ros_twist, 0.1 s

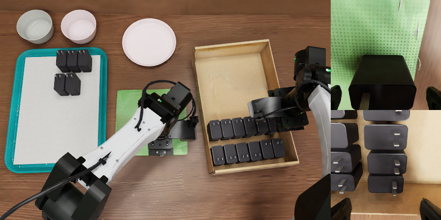R 355 -311 133, -1 0 -100, 99 13 -1, 67. L 306 14 61, -1 2 -100, -100 -4 1, 83. Camera 149 2 877, 28 0 -96, 1 -100 1

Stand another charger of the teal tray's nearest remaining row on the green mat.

right_twist: {linear: {x: 0.000, y: 0.000, z: 0.000}, angular: {x: 0.00, y: 0.00, z: 0.00}}
right_gripper: {position: 0.067}
left_twist: {linear: {x: 0.040, y: 0.100, z: 0.220}, angular: {x: 0.01, y: 0.00, z: 0.06}}
left_gripper: {position: 0.083}
